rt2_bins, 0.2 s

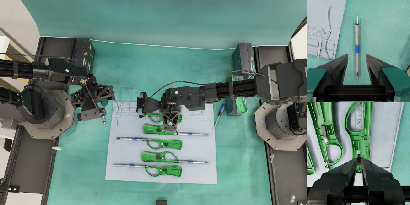R 13 -22 40, 0 -2 -100, 100 0 0, 5. L 30 257 62, -16 -5 -99, -27 96 0, 28. Camera -236 27 890, 33 2 -94, 5 -100 0

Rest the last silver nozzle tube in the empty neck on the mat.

0 128 128 127 128 128 128 255 129 128 128 128 128 128 146
